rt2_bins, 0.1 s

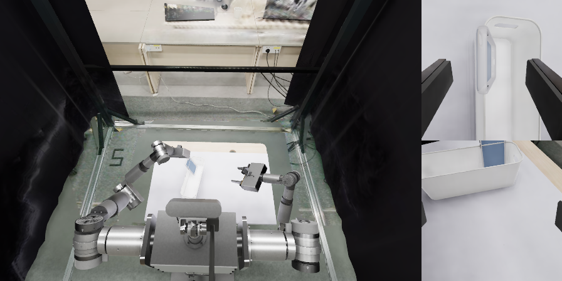R 406 -187 243, 34 74 -57, 91 -42 0, 80. L 536 126 201, 31 -33 -89, -18 -94 29, 45. Camera -152 -45 1419, 55 1 -83, 3 -100 1

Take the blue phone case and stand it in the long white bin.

1 128 128 128 128 128 128 0 128 128 128 128 128 128 111
